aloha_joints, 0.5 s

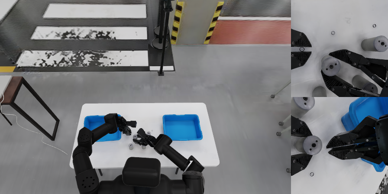R joints -25 -22 52 -92 -22 43 12, 461 53 33, 39 59 -71, 83 -56 0, 35. L joints -68 28 -96 -64 17 18 -54, 504 106 38, -5 -32 -95, -99 16 0, 11. Camera -91 -1 1458, 56 -2 -83, -1 -100 1
[-1.182, 0.491, -1.671, -1.125, 0.300, 0.314, -0.935, 0.11, -0.445, -0.387, 0.910, -1.601, -0.387, 0.750, 0.214, 0.33]

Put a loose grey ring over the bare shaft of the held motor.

[-1.271, 0.578, -1.645, -1.512, 0.359, 0.608, -0.915, 0.06, -0.445, -0.387, 0.910, -1.601, -0.387, 0.750, 0.214, 0.26]
